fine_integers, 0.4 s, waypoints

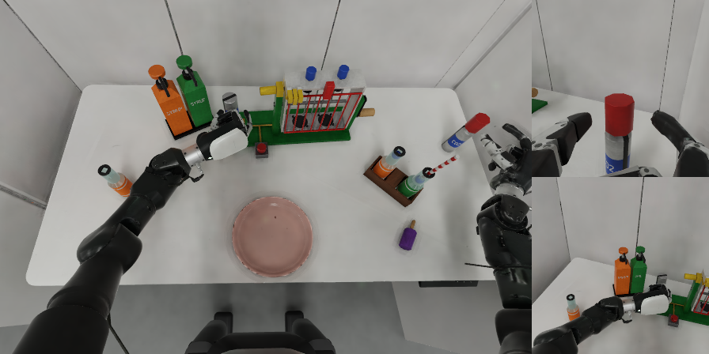R 516 -586 146, 93 37 -7, 37 -93 3, 55, tips 3 111 186, 5 189 179, 0 118 110, -25 125 117, -49 124 113. L 615 63 83, 99 -4 -13, -4 -100 2, 53, tips 6 113 192, 5 184 187, 10 119 114, 34 124 118, 58 125 113. Camera 151 2 717, 40 -3 -92, -2 -100 3
51592,-58617,14636,-20979,-4270,-19630,5544,327,11061,18598,511,18878,17942,26,11751,11010,-2481,12479,11676,-4880,12376,11339,61550,6278,8259,23278,-340,20504,5279,552,11347,19170,522,18447,18656,965,11931,11360,3446,12407,11785,5832,12529,11265

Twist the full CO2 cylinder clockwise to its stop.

51605,-58594,14624,-20968,-4271,-19643,6111,333,11100,18594,512,18866,17942,26,11751,11010,-2481,12479,11676,-4880,12376,11338,60671,6421,8334,23234,-355,20615,6094,552,11347,19170,522,18447,18656,965,11931,11360,3446,12407,11785,5832,12529,11265
